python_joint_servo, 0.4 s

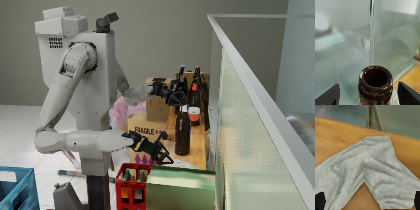R joints 22 -26 -16 113 -17 -37 25, 500 -379 91, 80 25 -54, 30 -95 -1, 89. L joints 24 18 -48 -115 36 34 -20, 561 -146 297, 76 -62 -17, -63 -77 0, 59. Camera 594 -1748 867, -10 93 -34, 99 11 0
right.servo_j([0.379, -0.461, -0.273, 1.980, -0.297, -0.642, 0.431])
right.gripper.move(0.089)
left.servo_j([0.410, 0.316, -0.840, -2.000, 0.624, 0.592, -0.348])
left.gripper.move(0.059)

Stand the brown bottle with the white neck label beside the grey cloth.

right.gripper.move(0.090)
left.servo_j([0.359, 0.367, -0.790, -2.161, 0.667, 0.681, -0.387])
left.gripper.move(0.086)
